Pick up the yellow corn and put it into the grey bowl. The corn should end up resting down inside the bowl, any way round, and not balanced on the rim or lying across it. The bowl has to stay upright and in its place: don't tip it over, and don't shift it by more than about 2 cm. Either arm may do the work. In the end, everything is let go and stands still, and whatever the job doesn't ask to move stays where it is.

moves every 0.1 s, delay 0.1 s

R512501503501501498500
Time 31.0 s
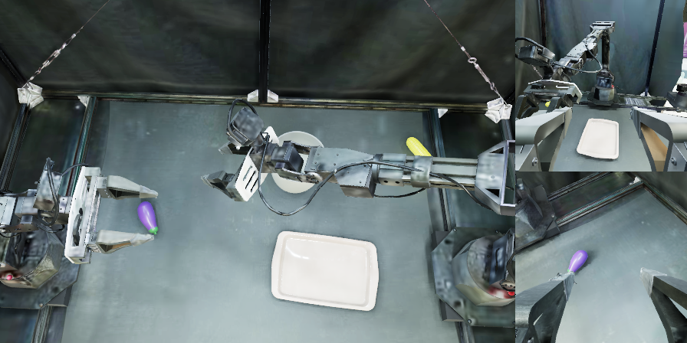C565 R479700346418551526540520590064 L461672310600499501499507600065

R524501505501501496500
R534497507502501494500
R539491511503502495500
R541493510503502494500
R541494510503502494500
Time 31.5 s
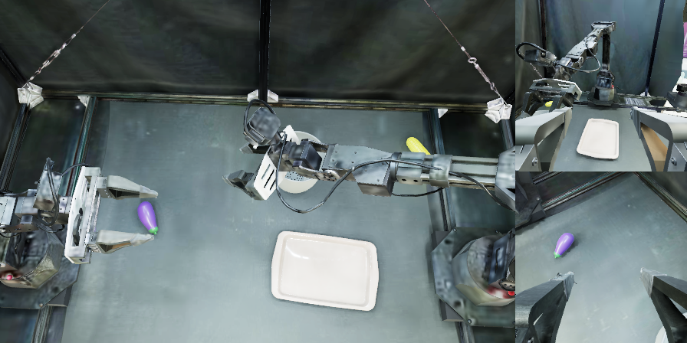C565 R492703349424558528544515589064 L461672310600499501499507600065

R541496509503501494500
R541497509503501495500
R541497509502502495500
R541498509501503495500
R541499509501503494500
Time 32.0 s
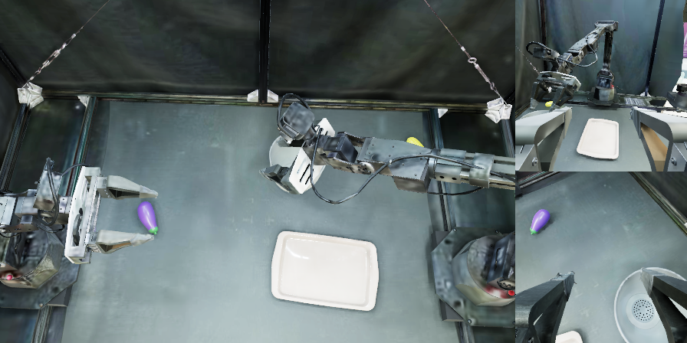C565 R510704352431565532548508588064 L461672310600499501499507600065

R541501509501503494500
R541501509501503494500
R540503509501503495500
R541502509501503495500
R541503508500504495500
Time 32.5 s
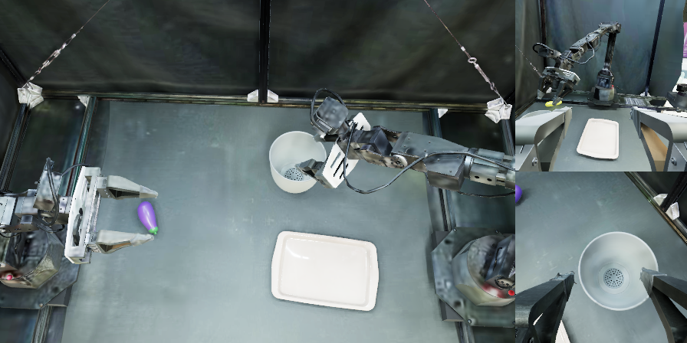C565 R529705356439571536552502585064 L461672310600499501499507600065

R540504508500504495500
R541506508499505495500
R541506508499506495500
R540506508499506494500
R540507508499506494500
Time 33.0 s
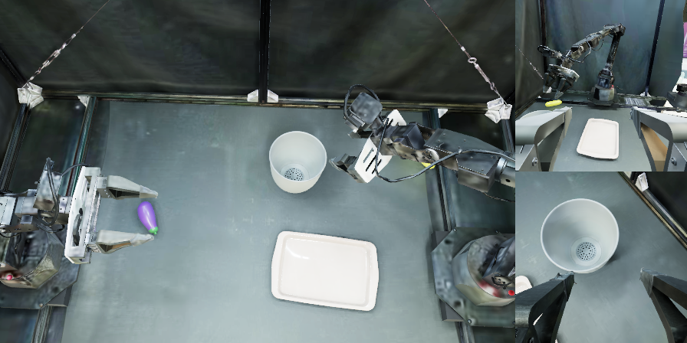C565 R546707360447575540559499580064 L461672310600499501499507600065

R541509509499506494500
R541509509498506495500
R540510509497507495500
R540510508496508495500
R539511507496508495500
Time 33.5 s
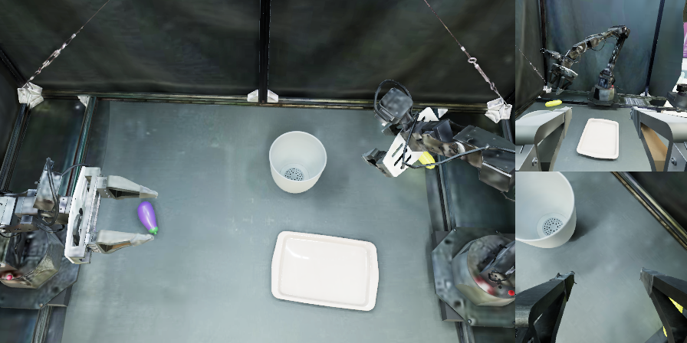C565 R564710364458580543567496574064 L461672310600499501499507600065

R540512508496509495500
R540513508495510495500
R538514507494509495500
R537515508494510496500
R537518508494510497500
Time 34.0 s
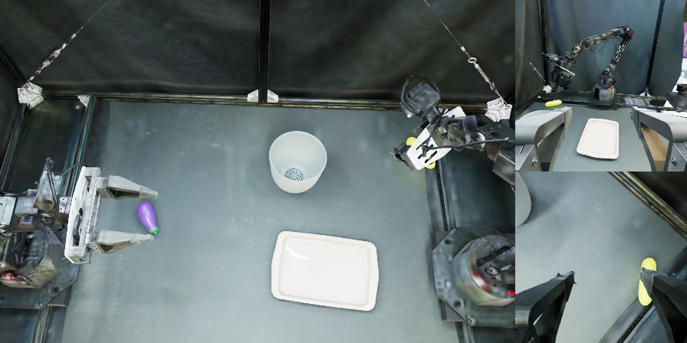C565 R582715368470585543577495564064 L461672310600499501499507600065

R535519508494510497500
R531521507493509497500
R525522506492507497500
R520521504492505497500
R516518504493504498500
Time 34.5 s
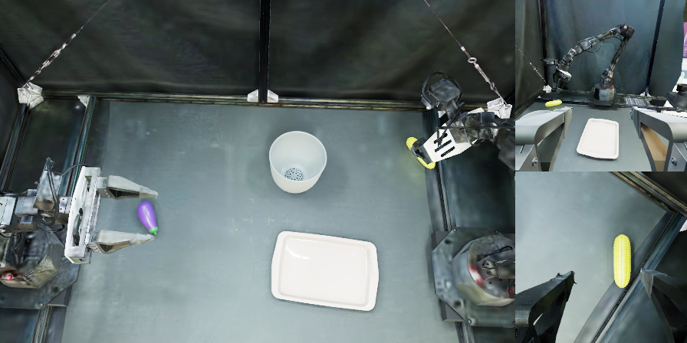C565 R595723371479590538585497553064 L461672310600499501499507600065

R512514504495503498500
R507509504497502499500
R504507504497501499500
R502507505
R501507505497499499500
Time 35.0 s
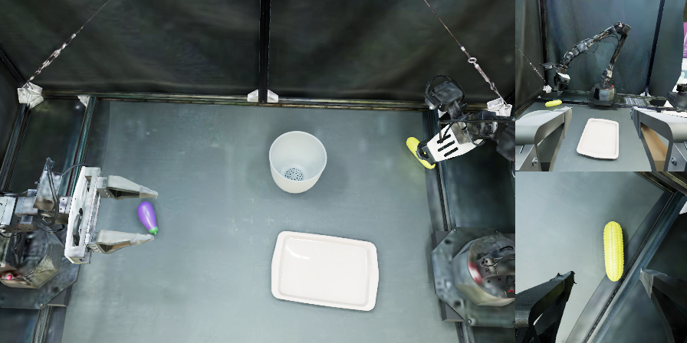C565 R599728371482593533586499550064 L461672310600499501499507600065

R501507506
R501507506497499500500
R501506507497500500500
R500503505
R499501504
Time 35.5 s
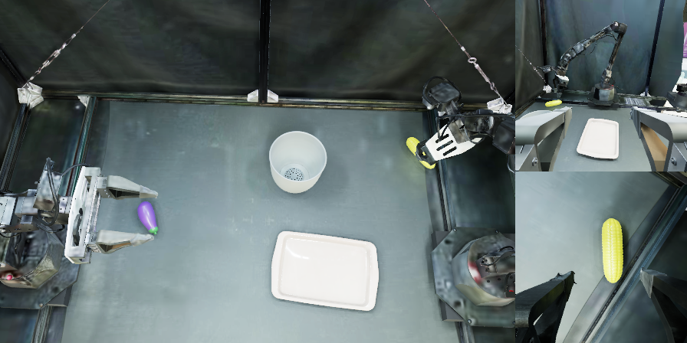C565 R600731372482594529586500551064 L461672310600499501499507600065

R498500504
R499500504
R499499504
R499499504
R499499504
R499499503
R499499503
R498499504
R498499504
R499499504
R499499504
R499499503
R499499504
R499499504
R499499504
R499499503
R498499504
R498499504
R499499504
R499499504
R499499505
R499499504
R499499504
R497504509501499500495
R495510514501498500495
